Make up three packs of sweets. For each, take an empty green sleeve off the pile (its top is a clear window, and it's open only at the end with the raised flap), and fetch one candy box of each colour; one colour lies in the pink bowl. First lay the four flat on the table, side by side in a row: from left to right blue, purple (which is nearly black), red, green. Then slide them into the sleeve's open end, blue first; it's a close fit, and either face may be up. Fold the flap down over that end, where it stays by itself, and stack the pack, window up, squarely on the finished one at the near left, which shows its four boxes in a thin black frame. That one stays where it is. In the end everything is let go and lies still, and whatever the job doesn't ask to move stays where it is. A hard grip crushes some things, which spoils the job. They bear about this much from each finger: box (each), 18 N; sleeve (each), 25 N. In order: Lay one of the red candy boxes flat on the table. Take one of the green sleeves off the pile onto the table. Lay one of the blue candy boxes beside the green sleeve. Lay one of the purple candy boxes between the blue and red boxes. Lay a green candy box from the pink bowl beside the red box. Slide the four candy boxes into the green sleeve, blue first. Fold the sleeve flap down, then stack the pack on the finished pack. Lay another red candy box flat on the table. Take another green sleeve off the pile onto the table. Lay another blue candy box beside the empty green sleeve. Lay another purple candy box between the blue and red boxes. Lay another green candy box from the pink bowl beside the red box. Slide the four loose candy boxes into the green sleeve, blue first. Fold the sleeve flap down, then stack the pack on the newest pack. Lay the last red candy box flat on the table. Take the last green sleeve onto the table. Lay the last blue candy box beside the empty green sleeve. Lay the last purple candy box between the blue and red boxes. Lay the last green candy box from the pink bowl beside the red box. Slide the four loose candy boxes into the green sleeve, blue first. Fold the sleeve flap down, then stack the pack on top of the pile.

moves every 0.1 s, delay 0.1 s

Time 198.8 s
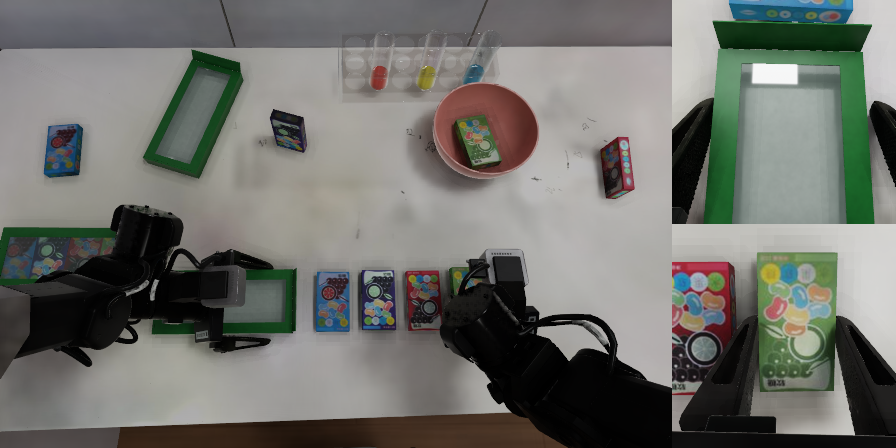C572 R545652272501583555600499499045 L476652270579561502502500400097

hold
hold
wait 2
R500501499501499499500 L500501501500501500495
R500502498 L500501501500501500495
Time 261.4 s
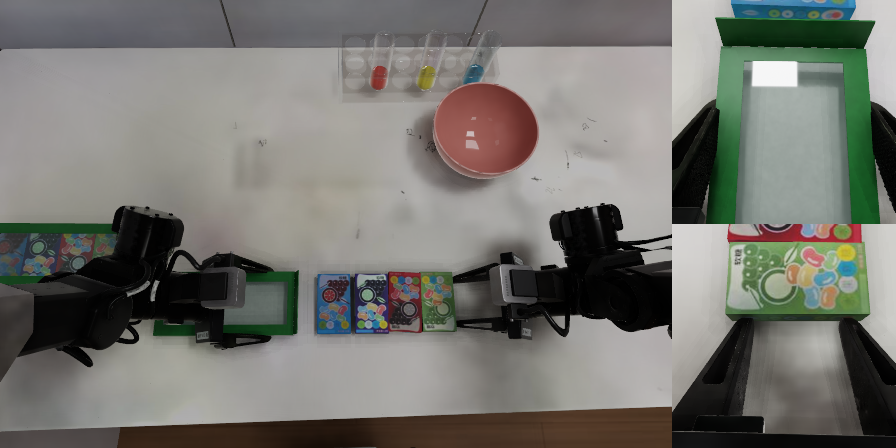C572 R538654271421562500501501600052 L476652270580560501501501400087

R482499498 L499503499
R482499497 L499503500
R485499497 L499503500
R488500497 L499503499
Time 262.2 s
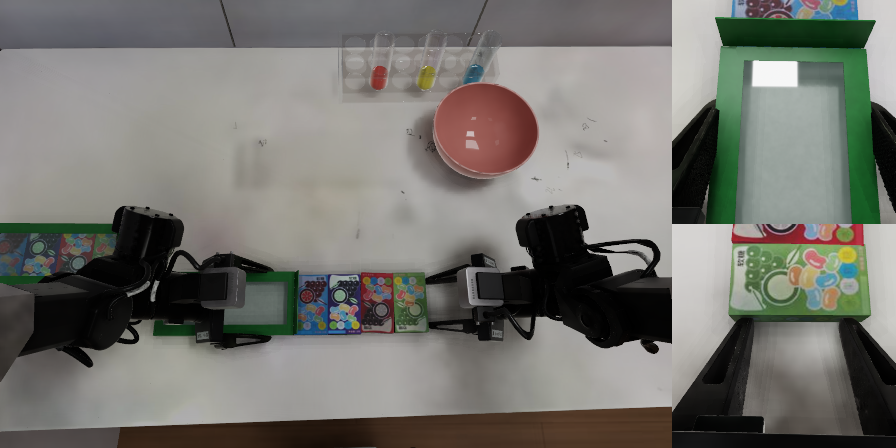C572 R531654270421562500500500600052 L476652270580560501501501400087

L499503500
L499502500
L499503499
L499503499
R497500500 L499502500
R495500500 L499503500
R493500500 L499503500
R492500500 L499502500
R493500499 L499503499
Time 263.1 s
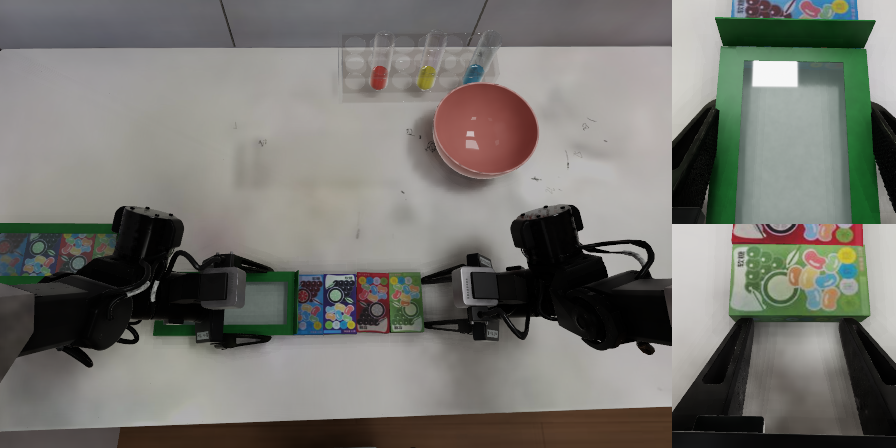C572 R529653270421562500500500600052 L476652270580560501501501400087

R494500499 L499503499
R493500500 L499502500
R492500501 L499502500
R491500501 L499503499
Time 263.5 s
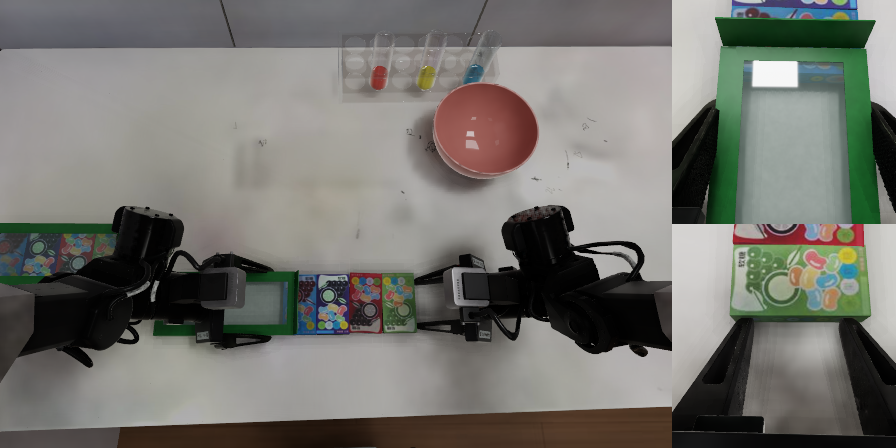C572 R526653270421562500500500600052 L476652270580560501501501400087

R491500501 L499503499
R491500501 L499503500
R492500501 L499503500
R492500501 L499503499
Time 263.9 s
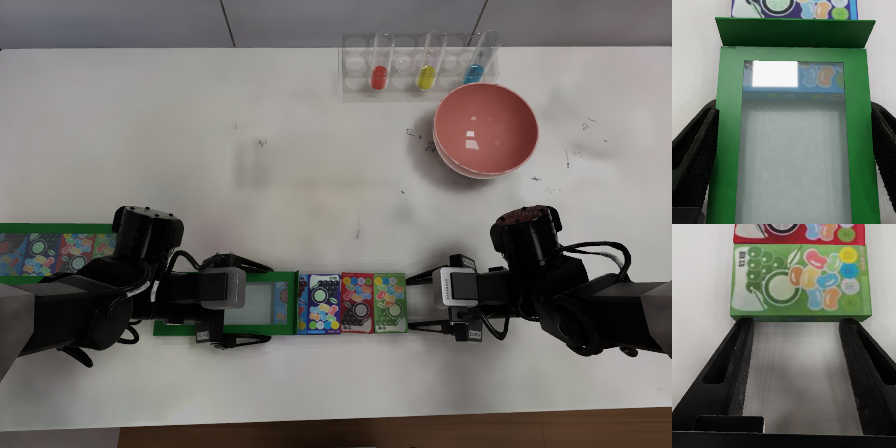C572 R523653270421562499500501600052 L476652270580560501501501400087

R491500501 L499503499
R491500501 L499503500
R491500501 L499502500
R493500501 L499502499
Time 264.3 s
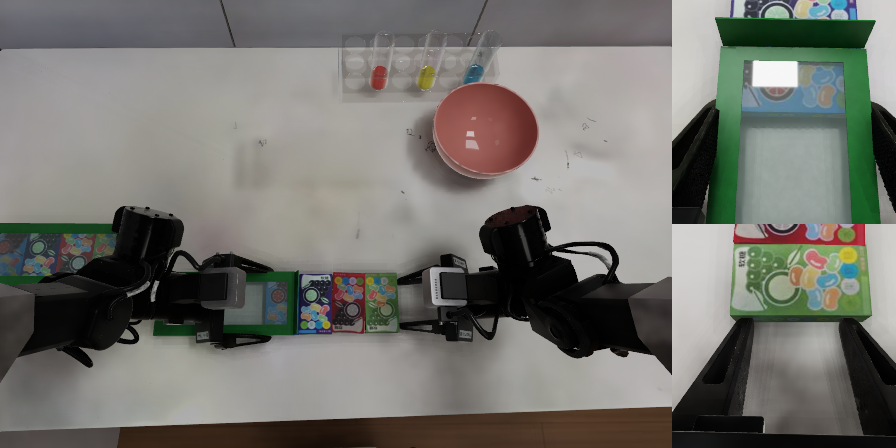C572 R520653270421562499500501600052 L476652270580560501501501400087

R496500501 L499503499
L499503500
L499502500
L499502500
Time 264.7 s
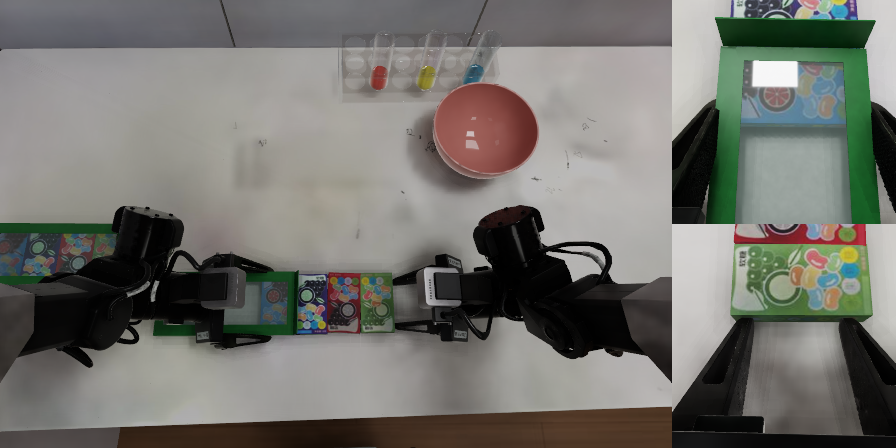C572 R519654270421562499499500600052 L476652270580560501501501400087

L499503499
L499503499
L499502500
L499502500
R500500500501500501500 L499503500
R499500500 L499503499
R497500499 L499502499
R494500499 L499502500
R494500499 L499503500
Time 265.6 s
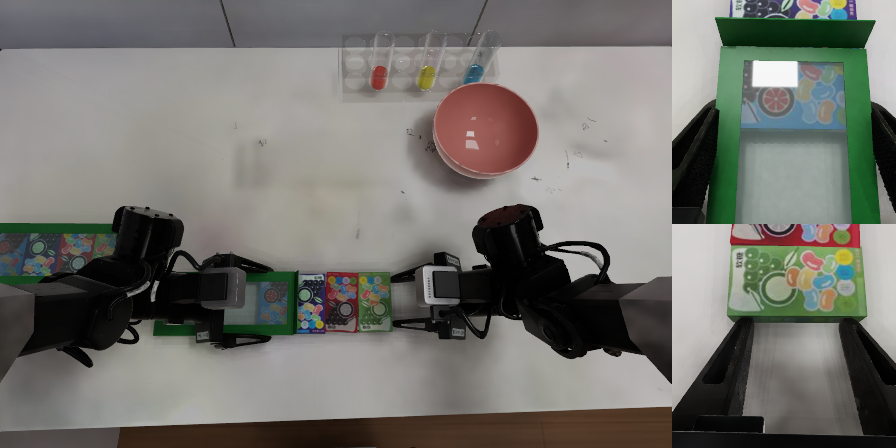C572 R518653271421561500500500600052 L476652270580560501501501400087

R494500499 L499503499
R493500500 L499502499
R491500500 L499502500
R491499500 L499503500
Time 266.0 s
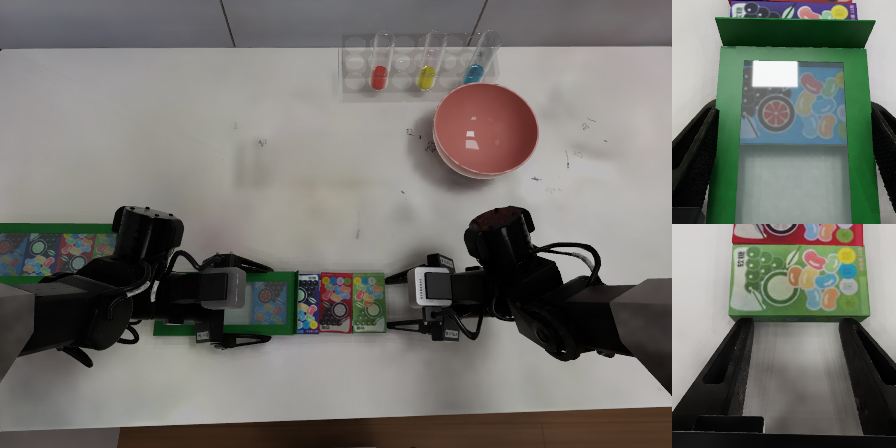C572 R516653270421561500500500600052 L476652270580560501501501400087

R491499500 L499503499
R491499500 L499502500
R491500500 L499502500
R491500500 L499503499
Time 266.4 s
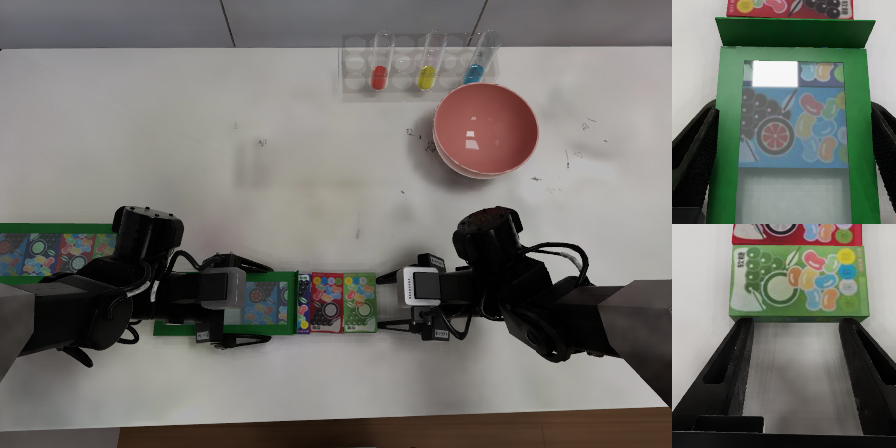C572 R513653270421561500500500600052 L476652270580560501501501400087

R491500500 L499502499
R491499500 L499503500
R492499499 L499503500
R492499500 L499502499
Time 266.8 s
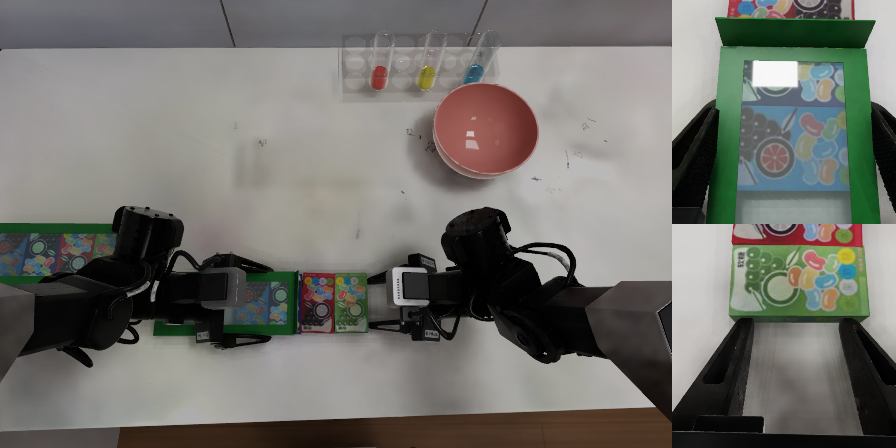C572 R510653270421561500500500600052 L476652270580560501501501400087

R492500500 L499503499
R491500500 L499503500
R491500500 L499503500
R491499500 L499503499
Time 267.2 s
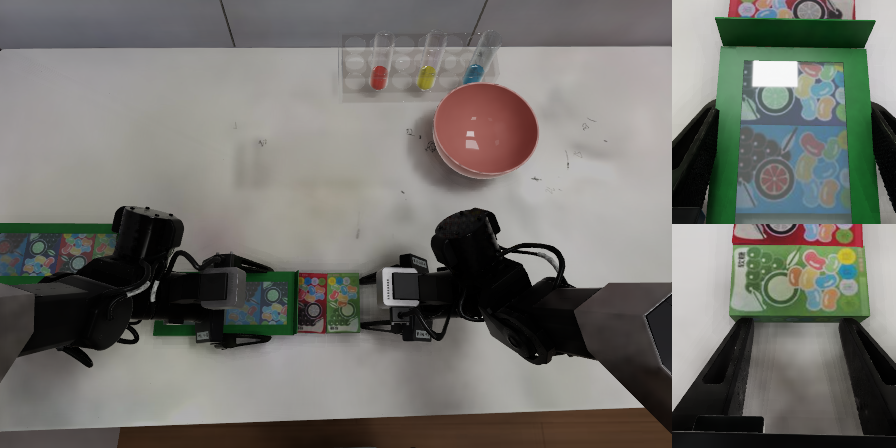C572 R507653270421561500500500600052 L476653270580560501501501400087

R491500500 L499503500
R491500500 L499502500
R491500500 L499502499
R491499500 L499503499
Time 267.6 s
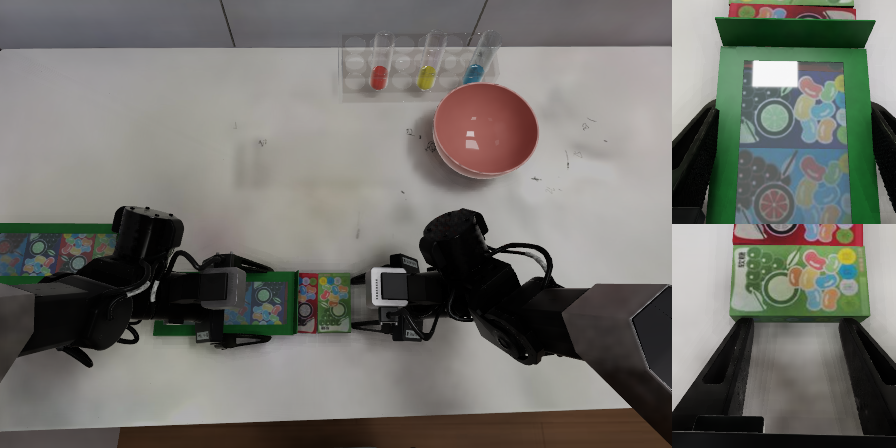C572 R504653270421561500500500600052 L476653270580560501501501400087

R491499500 L499503500
R491500500 L499502500
R491500500 L499503499
R491500499 L499503500
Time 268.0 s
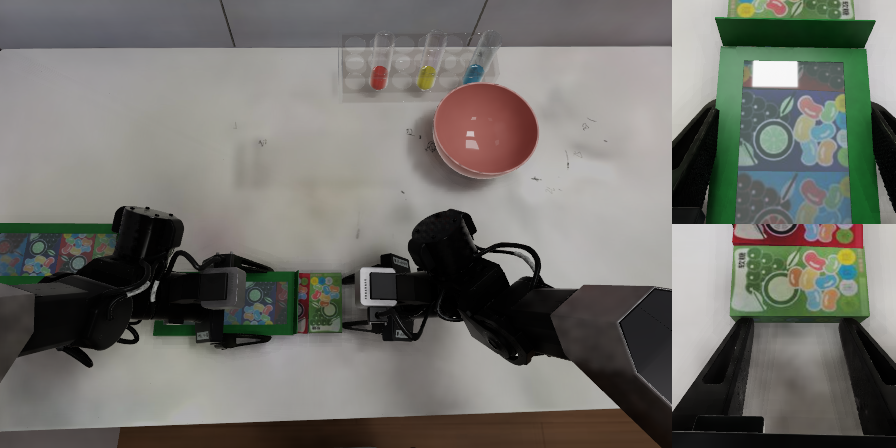C572 R501653270421561500500500600052 L476653270580560501501501400087

R491500499 L499503500
R491500500 L499503499
R493500500 L499502500
R496500500 L499502500
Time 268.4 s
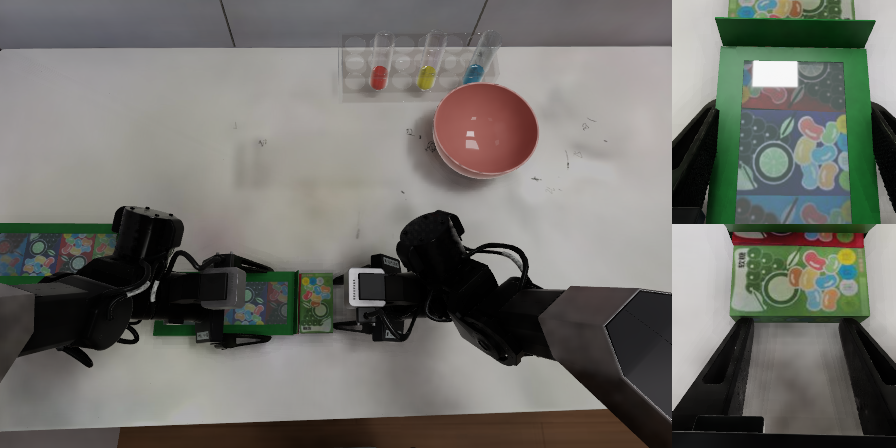C572 R498653270421561500500500600052 L476653270580560501501501400087

L499503499
L499503499
L499503500
L499503500
L499503500
L499502499
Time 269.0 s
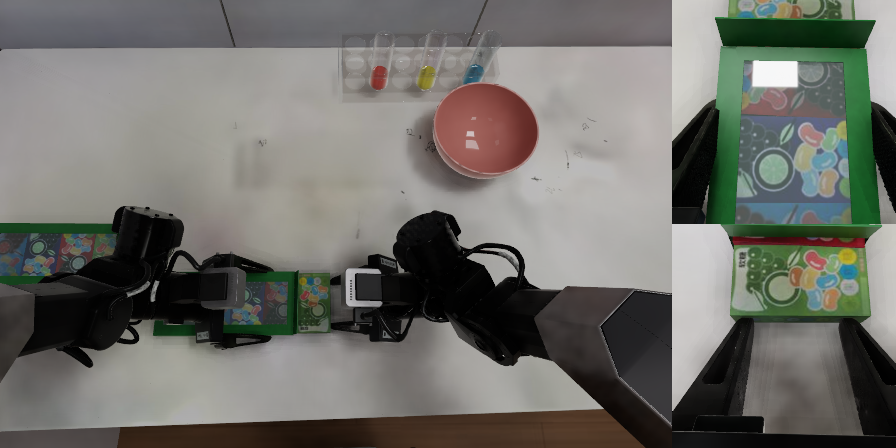C572 R497653270421561500499500600052 L476653270580560501501501400087

L499503499
R497499500 L499503500
R495500500 L499503499
R493500500 L499502500
R493500499 L499502500
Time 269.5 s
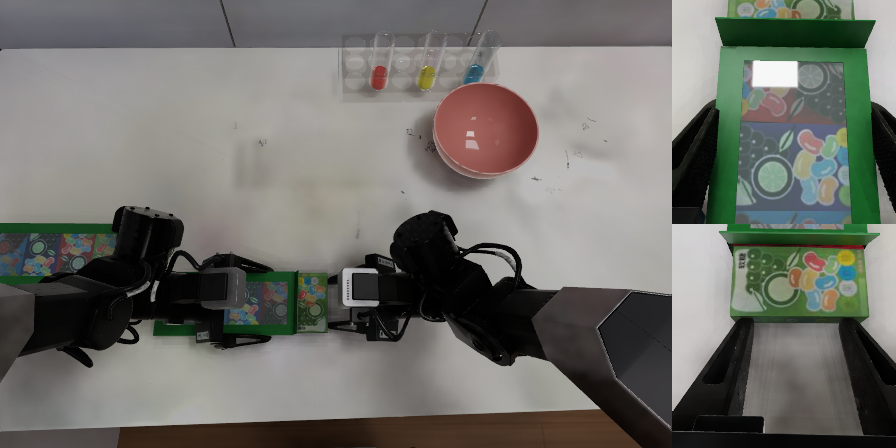C572 R496653270421561500500499600052 L476653270580560501501501400087

R494500499 L499503499
R494501499 L499503499
R493501499 L499502500
R493501499 L499502500
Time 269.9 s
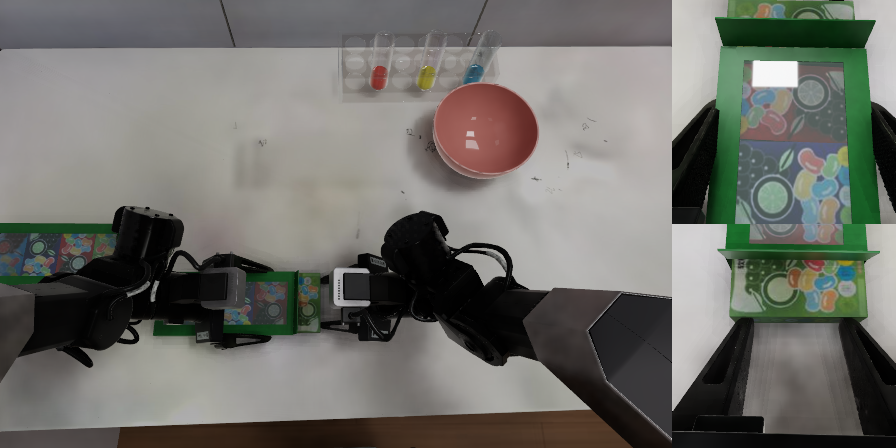C572 R494653270421561500500499600052 L476653270580560501501501400087

R492501498 L499503499
R492501499 L499503499
R492501498 L499502499
R492501498 L499502500
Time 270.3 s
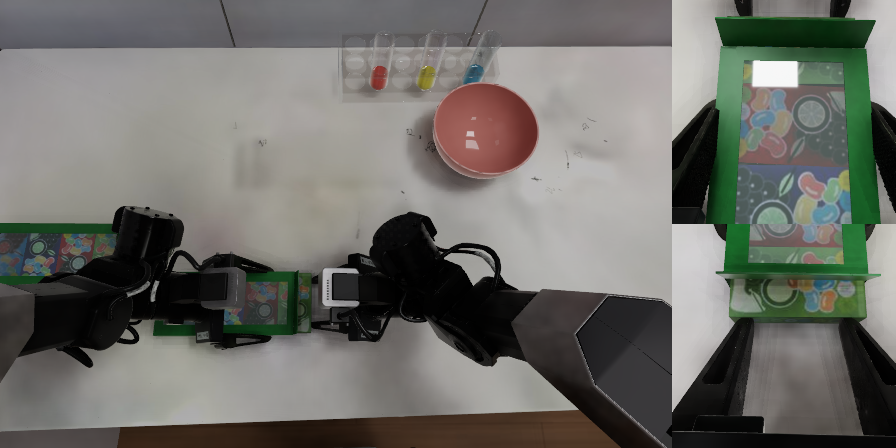C572 R491653270420561501500499600052 L476653270580560501501501400087

R493501498 L499503500
R493501499 L499503499
R493501499 L499503500
R492502499 L499502500
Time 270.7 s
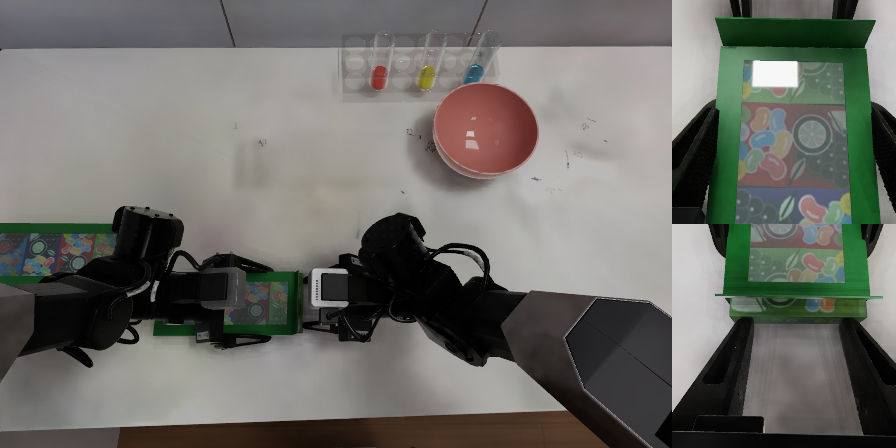C572 R488652270420561501500499600052 L476653270580560501501501400087

R492502498 L499502499
R492502498 L499502499
R495502498 L499503500
R498501498 L499503500
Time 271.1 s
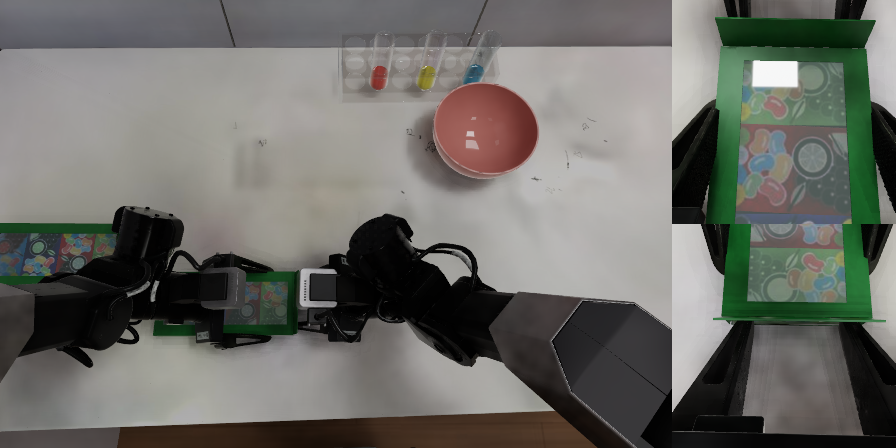C572 R484653270420561501500499600052 L476653270580560501501501400087

L499502499
L499502499
L499503500
L499502500
L499502499
L499503500
L499503499
R506499500 L499502500499500501504
R512498500 L499502500
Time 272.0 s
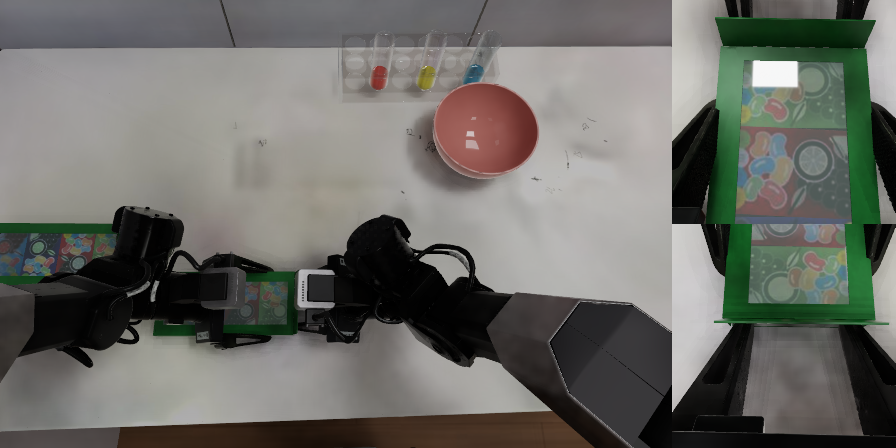C572 R484653270421561500500499600052 L476653270580560501501501400087

R514490501 L499502500
R513480503
R506473504
R499471504
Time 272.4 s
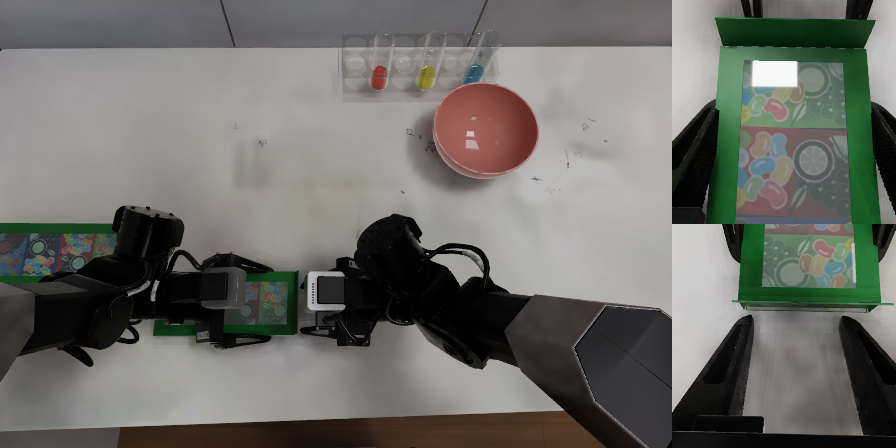C572 R488650268422562498498501600052 L476653270580560501501501400087

R490478504
R486488503
R491503501
R498514501
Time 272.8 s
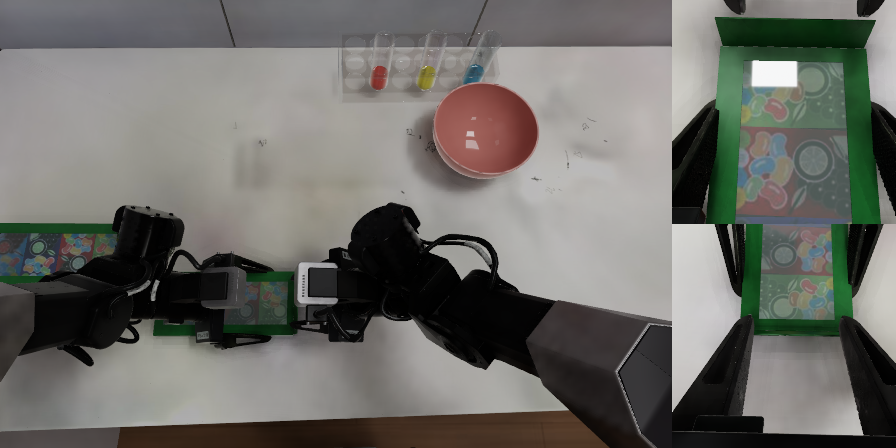C572 R485643270420560500499499600052 L476653270580560501501500400087

R506520502
R512522501
R514521501
R514522502
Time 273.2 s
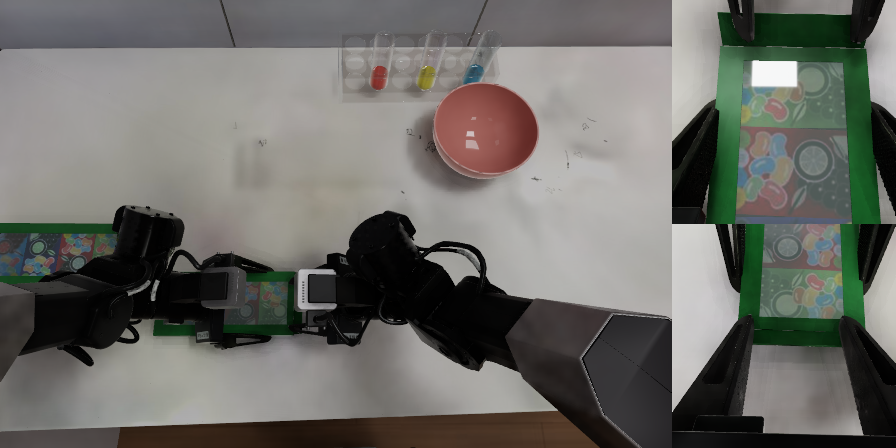C572 R485649269420559500498498600052 L476653270580560501501500400087

R510516502
R507512502498501497500
R500506502
R496504502
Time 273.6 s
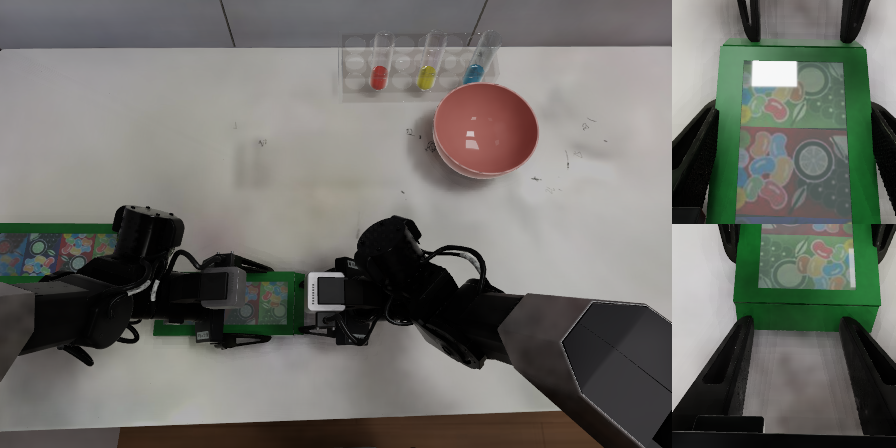C572 R487653269421561499498500600052 L476653270580560501501500400087

R493502502
R492501502
R495501501
R497501500
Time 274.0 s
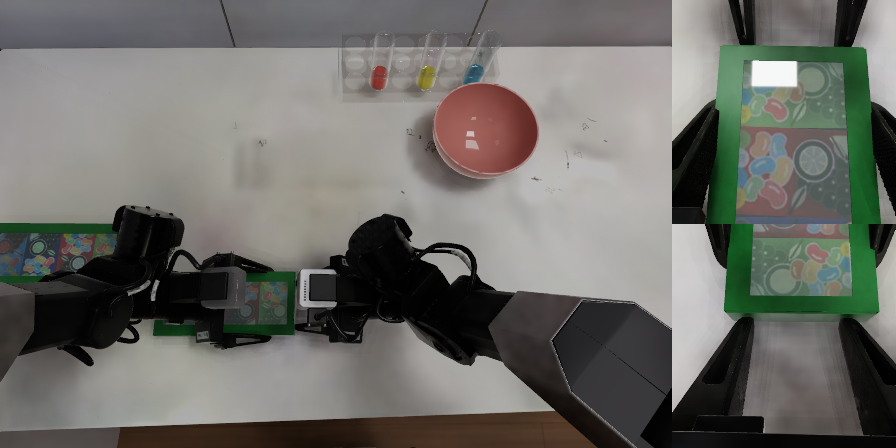C572 R485654270422562499500501600052 L476653270580560501501500400087

R500499500
R504498500
R509496500
R514494501
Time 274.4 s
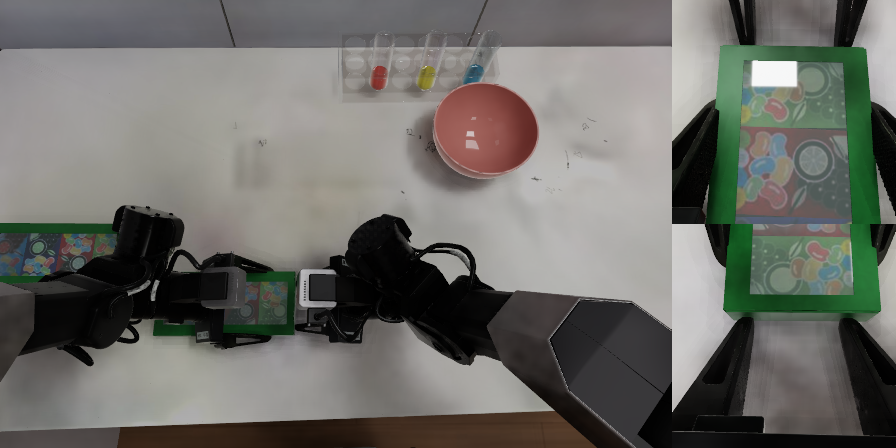C572 R486654269422562499499501600052 L476653270580560501501500400087

R511494503
R507495504
R504497503
R503499502
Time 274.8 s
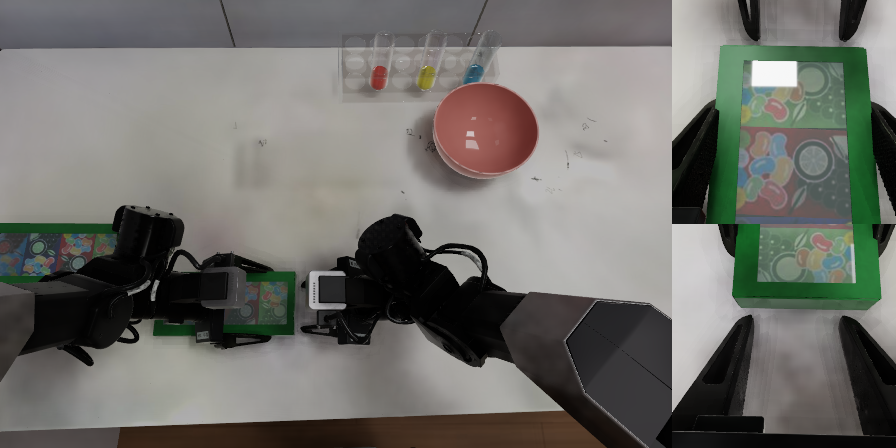C572 R488653269421562498498500600052 L476653270580560501501500400087

R503499503
R503499502
R502499502
hold
hold
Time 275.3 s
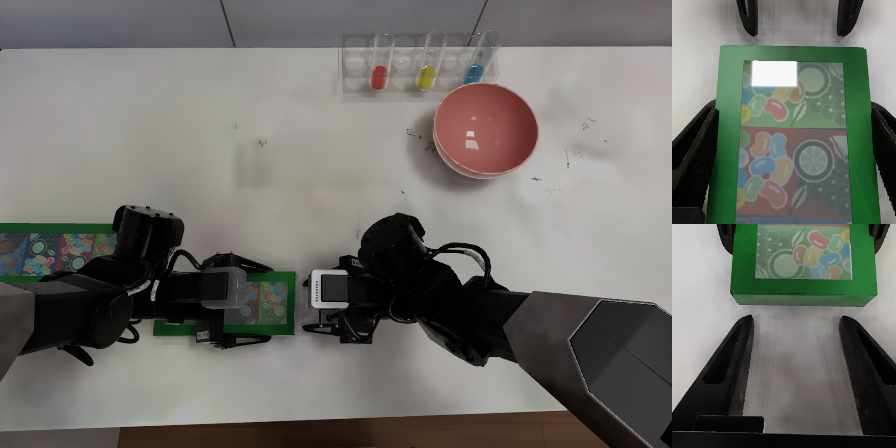C572 R488652269421562499499500600052 L476653270580560501501500400087

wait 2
R503498500 L499496500
R505497500 L499491500
R509493500 L499483500
R513490500 L500476500
R520484498 L495464504503500498500
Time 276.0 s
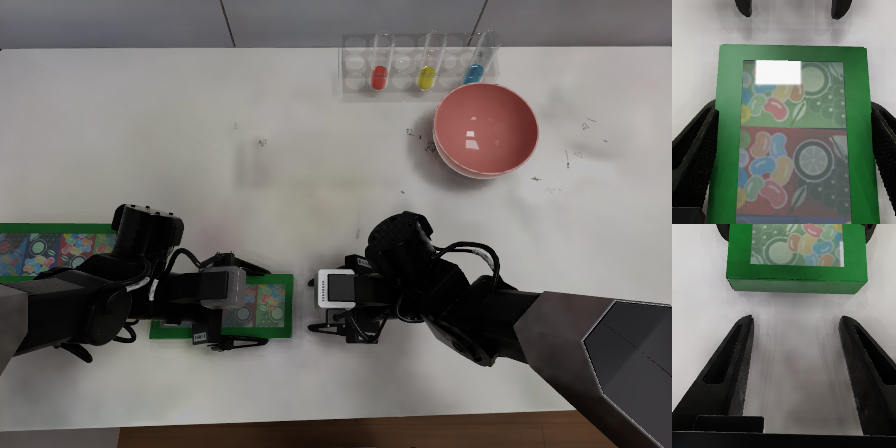C572 R491651269421562499498500600052 L475652269578563498501496400087

R525479497 L491455509504500497500
R531475496501501501540 L476450515505500497500
R534472496502501501540 L464450518505500497500
R533475496501501501532 L450456523503498498500
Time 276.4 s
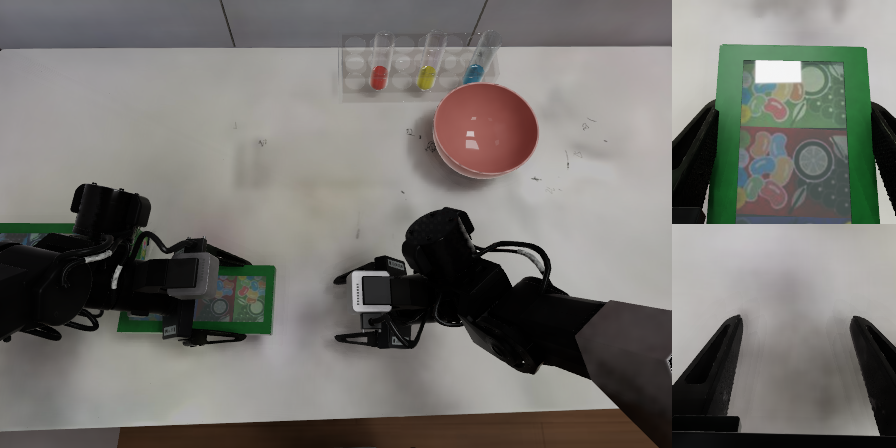C572 R501645267422562498498501600076 L468639271578563497499497400087

R529477497501501501513 L442463526503498498500
R525483498 L441476527502498498500
R521486498 L443486525501497498500
R516490498 L448494521501497499500
